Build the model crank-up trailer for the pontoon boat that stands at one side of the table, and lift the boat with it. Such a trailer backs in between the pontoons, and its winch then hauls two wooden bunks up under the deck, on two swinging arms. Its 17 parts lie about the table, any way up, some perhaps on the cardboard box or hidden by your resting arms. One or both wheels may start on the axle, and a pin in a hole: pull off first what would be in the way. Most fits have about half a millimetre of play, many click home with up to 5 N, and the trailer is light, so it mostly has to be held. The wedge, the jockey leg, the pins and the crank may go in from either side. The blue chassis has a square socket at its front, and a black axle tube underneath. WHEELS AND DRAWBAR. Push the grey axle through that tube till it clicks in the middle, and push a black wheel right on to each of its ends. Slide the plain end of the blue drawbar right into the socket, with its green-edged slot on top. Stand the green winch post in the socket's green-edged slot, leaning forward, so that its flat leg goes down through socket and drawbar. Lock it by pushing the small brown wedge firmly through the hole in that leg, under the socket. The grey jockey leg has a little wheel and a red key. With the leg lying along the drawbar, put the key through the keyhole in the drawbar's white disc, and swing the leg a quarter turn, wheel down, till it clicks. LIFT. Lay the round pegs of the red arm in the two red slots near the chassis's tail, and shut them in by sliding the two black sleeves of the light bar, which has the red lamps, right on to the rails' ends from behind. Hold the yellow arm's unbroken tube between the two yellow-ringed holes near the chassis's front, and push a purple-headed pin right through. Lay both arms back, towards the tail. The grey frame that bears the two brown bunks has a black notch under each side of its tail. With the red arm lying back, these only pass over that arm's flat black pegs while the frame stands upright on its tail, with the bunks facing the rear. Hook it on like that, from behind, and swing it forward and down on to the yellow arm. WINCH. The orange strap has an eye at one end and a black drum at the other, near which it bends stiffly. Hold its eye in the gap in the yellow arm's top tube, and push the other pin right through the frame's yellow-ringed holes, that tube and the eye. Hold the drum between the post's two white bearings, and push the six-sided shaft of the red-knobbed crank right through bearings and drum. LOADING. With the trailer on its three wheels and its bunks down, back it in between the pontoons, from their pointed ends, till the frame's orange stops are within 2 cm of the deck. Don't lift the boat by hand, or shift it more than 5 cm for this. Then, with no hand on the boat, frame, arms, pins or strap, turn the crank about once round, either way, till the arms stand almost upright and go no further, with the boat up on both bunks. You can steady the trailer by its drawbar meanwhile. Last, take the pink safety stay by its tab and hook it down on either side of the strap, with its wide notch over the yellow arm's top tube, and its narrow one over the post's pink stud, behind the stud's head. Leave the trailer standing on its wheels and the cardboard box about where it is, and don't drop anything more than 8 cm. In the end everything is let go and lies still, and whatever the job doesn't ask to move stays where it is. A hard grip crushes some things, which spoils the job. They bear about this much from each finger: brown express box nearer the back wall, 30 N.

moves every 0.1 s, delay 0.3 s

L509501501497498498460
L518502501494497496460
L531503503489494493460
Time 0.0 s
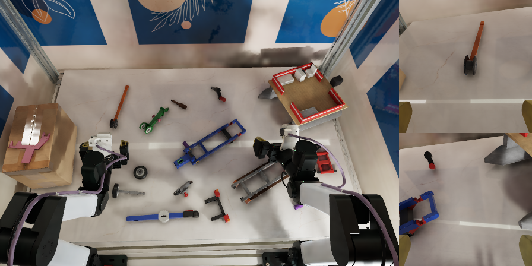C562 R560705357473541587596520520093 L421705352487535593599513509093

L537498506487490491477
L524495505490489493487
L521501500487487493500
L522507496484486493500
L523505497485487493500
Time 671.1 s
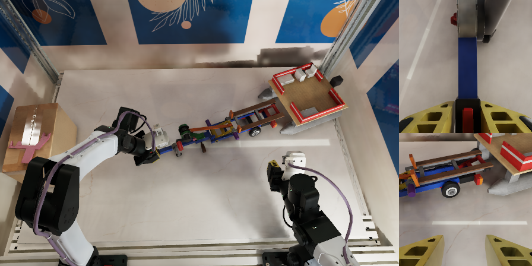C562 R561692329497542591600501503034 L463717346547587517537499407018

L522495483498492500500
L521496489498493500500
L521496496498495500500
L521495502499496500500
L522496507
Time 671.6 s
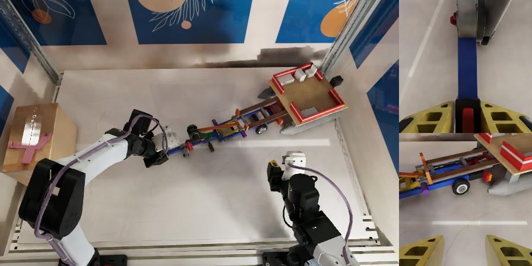C562 R561692329497542591600501503034 L471716344544587520541500409018

L517498505
L513499504
L510499504498498500500
L510499505
L509499504498499501500
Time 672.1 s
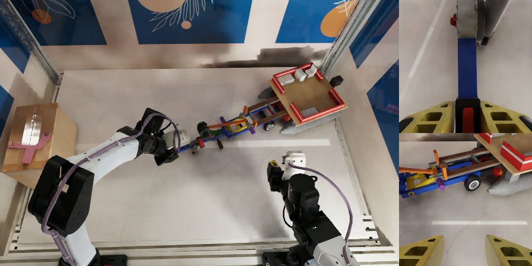C562 R561692329497542591600501503034 L479715346544587521542500409018

L506499499497499501500
L505500498497499501500
L505501498497499501500
L507501499497499501500
L507501499497499501500
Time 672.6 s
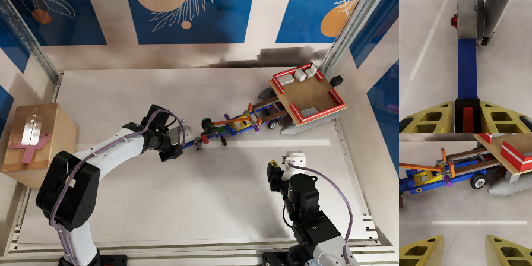C562 R561692329497542591600501503034 L482715350545587522542501409018

L505501497497499501500
L502501495497498501500
L501501494496498501500
L501501494496498501500
L501501494497498501500
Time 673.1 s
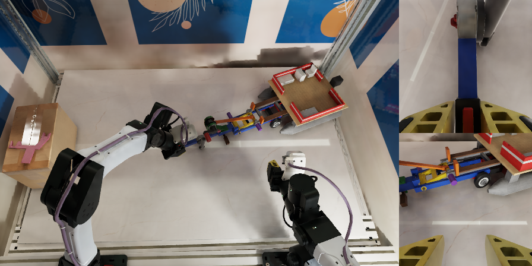C562 R561692329497542591600501503034 L485715352545586522541501409018

L500501493497498501500
L499501494497498501500
L498501495497499501500
L498501495
L498501496
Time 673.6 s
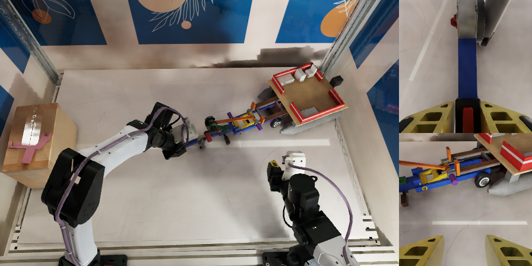C562 R561692329497542591600501503034 L485715351545587521541500409018

L498501496
L498501497
L498500498
L498500498
L498500498
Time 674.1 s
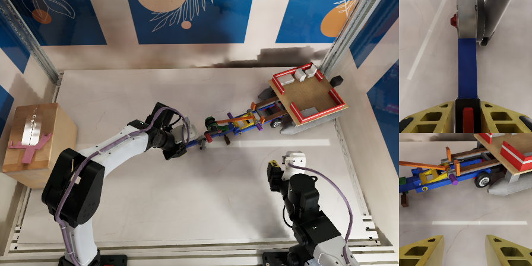C562 R561692329497542591600501503034 L485715351545587520542499409018

L498500499
L499500499
hold
hold
hold
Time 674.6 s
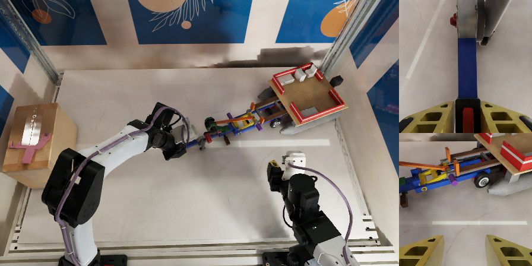C562 R561692329497542591600501503034 L485715350545587519542499409018

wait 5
L505501503
L511503505502501498500
L517503509
L523503513
L528503517501502499500
L528503518
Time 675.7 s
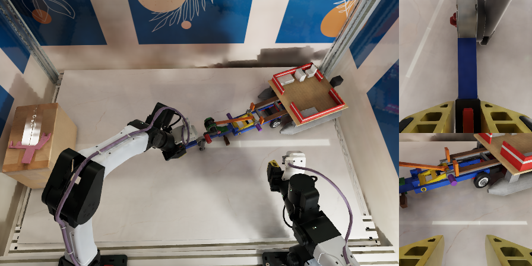C562 R561692329497542591600501503034 L485715350544588519542498409018

L526503517501502498500
L525503515
L524504515500502499500
L525504516
L520505512
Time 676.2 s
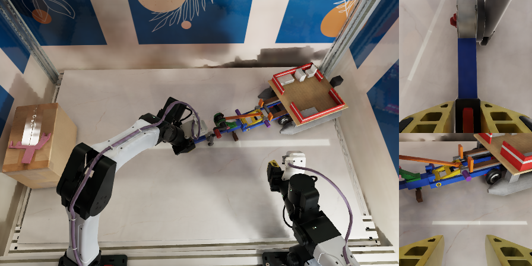C562 R561692329497542591600501503034 L493715356544588519541499409018

L517505509
L515505508
L516505509500501499500
L515506508
L514507507
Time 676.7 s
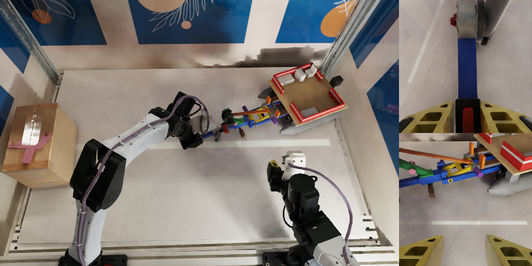C562 R561692329497542591600501503034 L500715360545588518539499408018

L514507507
L515508507501501498500
L515508507
L512508506
L511507505
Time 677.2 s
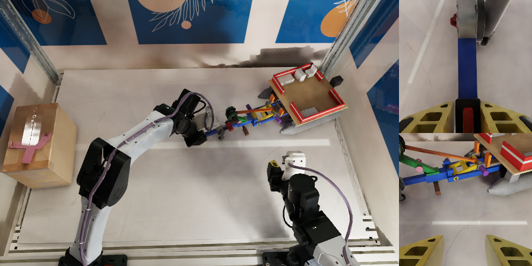C562 R561692329497542591600501503034 L503714362545588518539499408018

L509507504
L508507504
L508507504
L508507504
L507506503
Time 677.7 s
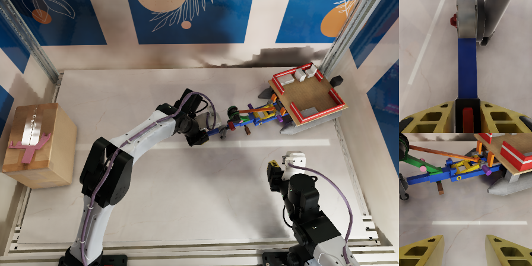C562 R561692329497542591600501503034 L504715362545587518538499408018

L506505502
L504503502
L503502501
L502502501
L501502500
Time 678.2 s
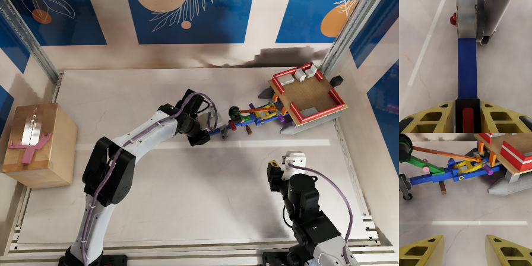C562 R561692329497542591600501503034 L506716363545587518538500408018

L501501500
hold
hold
hold
hold
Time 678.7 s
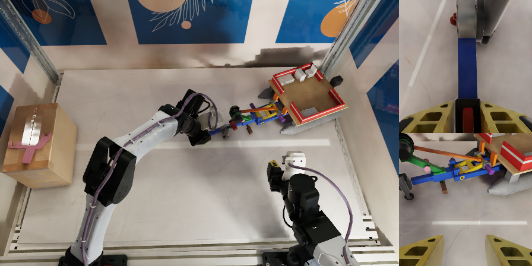C562 R561692329497542591600501503034 L506716364546587519538500408018

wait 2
R497499503498498502500
R495498506496497505500
R490495510493494509500
R485491515492491513500
R480485518491488517500
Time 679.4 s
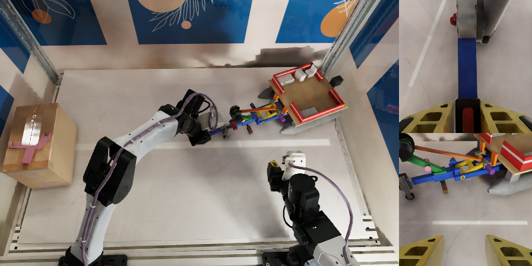C562 R561693329497543590600501503034 L507716364546587519538500408018

R477485519491486520500
R474487517489485521500
R472487516489484522500
R471487516488484522500
R472487515488484522500
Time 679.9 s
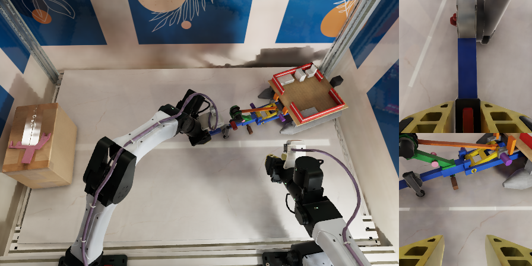C562 R559694335483554582598516509034 L507716364546587519538500408018

R472487515488484522500
R473487514488484523500
R473487513487484523500
R474488512487484523500
R474487512486484522500
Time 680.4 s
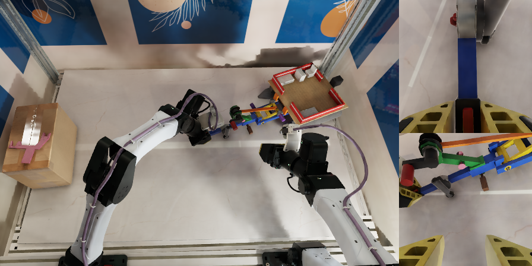C562 R551692343458559569589541519034 L507716364546587519538500408018

R474488511486484522500
R475488510486485522500
R478489507486486521500
R482490504488489518500
R484490502490490515500
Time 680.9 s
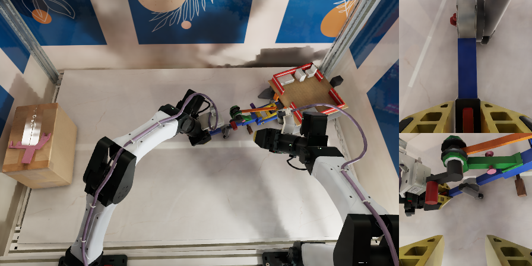C562 R544690350434556551573564523034 L507716364546587519538500408018

R486491501491491513500
R487492502491492513500
R489493502491492512500
R489493501491493511500
R490493502492493511500
